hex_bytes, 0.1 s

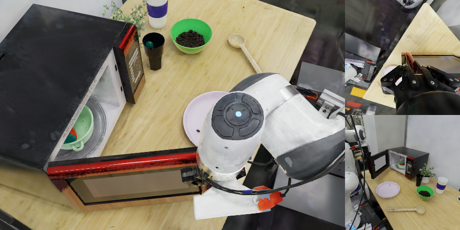R 83 727 278, -2 100 10, -99 -1 -11, 23. Camera 972, 0 84 54, 100 0 0

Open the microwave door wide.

8508097F6805802839FF9
